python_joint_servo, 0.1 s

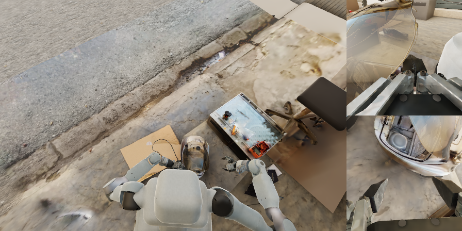R joints -124 26 71 107 -1 32 -60, 246 -380 286, 17 51 -84, 91 26 34, 77. L joints 62 -53 14 -102 -14 -6 57, 183 -101 284, -23 -94 -26, -97 23 2, 0. Camera 47 15 1568, 44 2 -90, 5 -100 0
right.servo_j([-2.170, 0.450, 1.232, 1.859, -0.025, 0.561, -1.046])
right.gripper.move(0.077)
left.servo_j([1.079, -0.919, 0.253, -1.783, -0.247, -0.102, 0.986])
left.gripper.move(0.000)

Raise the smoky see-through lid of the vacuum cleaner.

right.gripper.move(0.076)
left.servo_j([1.012, -0.909, 0.215, -1.858, -0.301, 0.013, 1.016])
